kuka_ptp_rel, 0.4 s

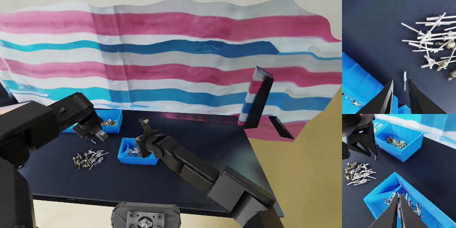R joints -40 12 62 -85 -52 -12 38, 486 101 94, 47 68 -57, 71 -67 -21, 3. L joints 73 -32 -94 58 -31 -68 28, 524 287 39, -2 -6 -100, -80 60 -2, 21. Camera 4 -29 883, 62 1 -79, 5 -100 3

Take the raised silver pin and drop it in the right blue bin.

R: GRIP(0.0)
L: PTP_REL {A1 -0.01, A2 0.00, A3 0.00, A4 0.14, A5 0.12, A6 -0.13, A7 -0.18}
L: GRIP(22.4)
